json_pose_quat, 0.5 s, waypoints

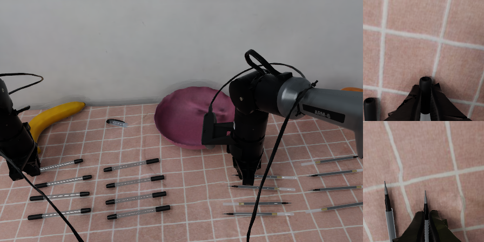R 396 -75 15, -2 -1 -100, 99 -13 -2, 4. L 431 392 14, 0 1 -100, 97 23 0, 8. Camera 22 23 557, 70 4 -71, -1 -100 -7
{"right": {"position": [0.396, -0.075, 0.015], "rotation": [0.003, -0.751, -0.661, 0.009], "gripper": 0.004}, "left": {"position": [0.431, 0.392, 0.014], "rotation": [0.002, -0.619, -0.785, -0.003], "gripper": 0.008}}

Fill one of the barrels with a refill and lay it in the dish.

{"right": {"position": [0.399, -0.079, 0.053], "rotation": [-0.046, -0.802, -0.589, -0.082], "gripper": 0.000}, "left": {"position": [0.421, 0.339, 0.056], "rotation": [-0.031, -0.732, -0.675, -0.088], "gripper": 0.000}}
